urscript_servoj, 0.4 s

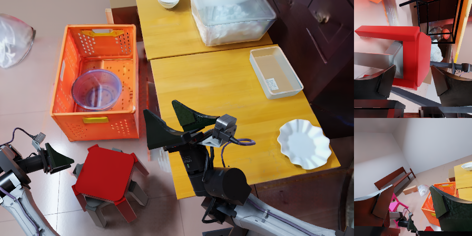R joints 47 55 27 59 26 18, 275 -38 372, 85 25 46, 48 -73 -49, 87. L joints 36 179 127 -72 65 54, 382 332 -153, 34 -87 -35, -15 -42 89, 87. Camera -6 3 854, 46 -12 -88, -16 -99 5
servoj([0.8122, 0.9620, 0.4691, 1.0367, 0.4616, 0.3218]) # right
rq_move(0) # right
servoj([0.6247, 3.1223, 2.2192, -1.2627, 1.1343, 0.9369]) # left
rq_move(0) # left

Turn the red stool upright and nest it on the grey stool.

halt
